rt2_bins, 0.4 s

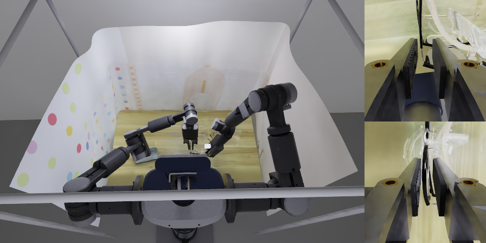R 329 -148 181, 6 25 -97, 100 -4 5, 12. L 371 -50 190, -21 -4 -98, -11 -99 6, 15. Camera -167 0 1419, 51 0 -86, -2 -100 -1

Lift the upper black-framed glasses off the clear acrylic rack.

0 128 129 125 128 128 128 214 128 128 125 128 128 128 223
